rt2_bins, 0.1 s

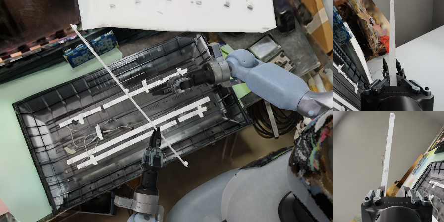R 470 59 218, 13 99 6, 57 -2 -82, 44. L 363 106 192, 78 -60 19, -40 -24 88, 18. Camera 68 232 1350, 28 -15 -95, -47 -88 0

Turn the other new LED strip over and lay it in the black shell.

0 129 129 132 136 134 125 146 127 121 128 123 127 128 255
